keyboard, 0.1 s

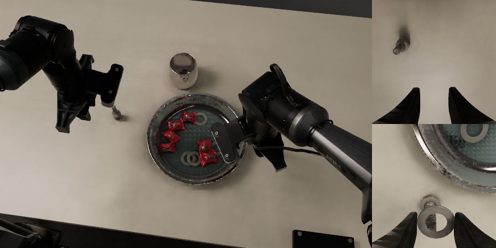R 156 637 256, 18 98 9, -33 -2 94, 35. L -207 609 317, 0 100 -1, -17 -1 -99, 27. Camera 741, 0 91 42, 100 0 0

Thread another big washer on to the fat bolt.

R> d4 s1 q2 x7 L> x1
